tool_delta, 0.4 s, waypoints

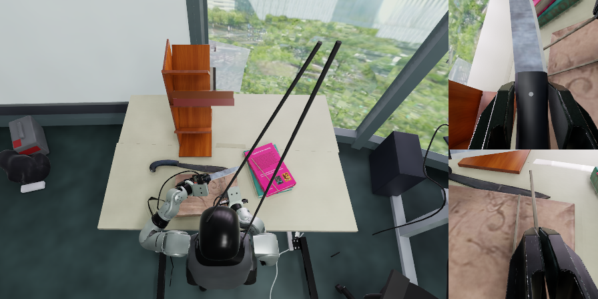R 40 1078 435, -26 40 88, 96 0 28, 2. L -54 1032 470, 68 40 62, 17 73 -66, 27. Camera 1170, 2 86 51, 100 -2 0

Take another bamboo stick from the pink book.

R480498512495502503498 L499500500500499499473
